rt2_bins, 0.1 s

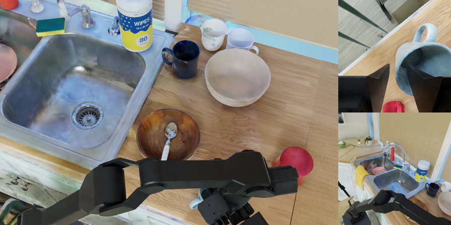R 224 -389 73, 2 5 -100, 61 79 6, 29. Camera -33 -339 898, 47 18 -86, 36 -93 0

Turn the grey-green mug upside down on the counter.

0 128 128 131 127 128 128 167
